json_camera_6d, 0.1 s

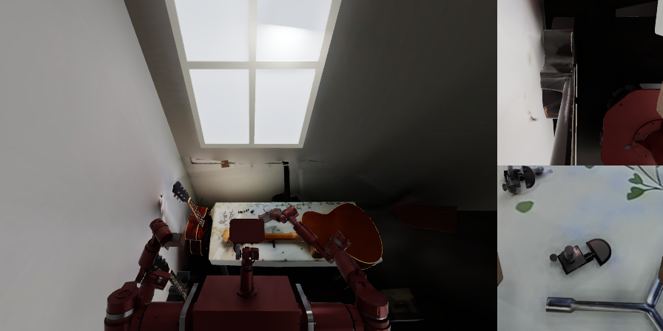R 113 346 1330, -28 16 95, 89 -33 31, 73. L -412 460 1052, 1 69 73, 100 0 -1, 74. Camera 1254, 0 -70 -71
{"right": {"position": [0.113, 0.346, 1.330], "rotation": [-0.363, -0.930, 0.049, 0.890, -0.331, 0.314], "gripper": 0.073}, "left": {"position": [-0.412, 0.460, 1.052], "rotation": [0.004, -0.728, 0.685, 1.000, -0.002, -0.008], "gripper": 0.074}}

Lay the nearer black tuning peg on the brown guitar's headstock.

{"right": {"position": [0.111, 0.346, 1.335], "rotation": [-0.359, -0.932, 0.046, 0.890, -0.327, 0.318], "gripper": 0.034}, "left": {"position": [-0.412, 0.460, 1.052], "rotation": [0.003, -0.729, 0.684, 1.000, -0.003, -0.007], "gripper": 0.074}}
